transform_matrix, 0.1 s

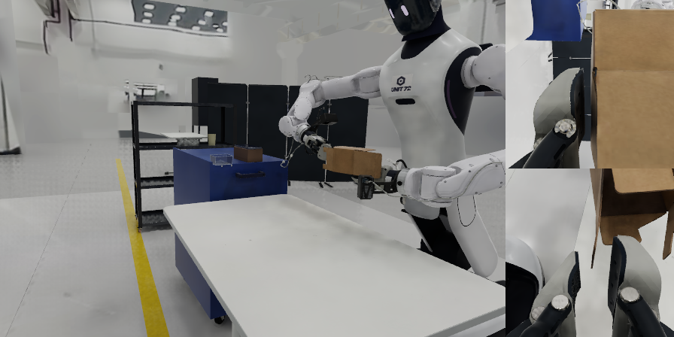R 329 -120 236, -5 91 -40, 99 9 7, 20. L 357 32 189, 22 -97 -1, 0 -1 100, 2. Camera 1152 790 377, -48 -86 -16, -88 48 1
right matrix: -0.103 0.993 -0.054 0.329 0.396 0.091 0.914 -0.120 0.913 0.073 -0.402 0.236; gripper: 0.020
left matrix: 0.975 0.002 0.224 0.357 0.224 -0.006 -0.975 0.032 -0.001 1.000 -0.006 0.189; gripper: 0.002

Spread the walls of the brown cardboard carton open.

right matrix: -0.175 0.984 -0.025 0.334 0.368 0.089 0.926 -0.131 0.913 0.153 -0.377 0.237; gripper: 0.013
left matrix: 0.978 0.002 0.207 0.358 0.207 -0.006 -0.978 0.033 -0.001 1.000 -0.007 0.188; gripper: 0.000
